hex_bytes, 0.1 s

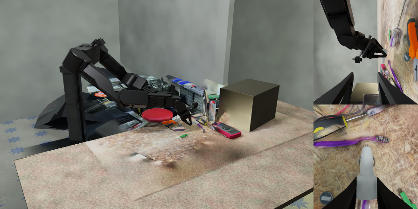R 208 741 1688, 50 87 4, 12 -2 -99, 29. L 103 675 1867, 26 -5 -97, 7 100 -3, 39. Camera 793, 0 34 94, 100 0 0

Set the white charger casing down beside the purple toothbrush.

7E87F2821800800800FFF7FC8038028157FF81B995
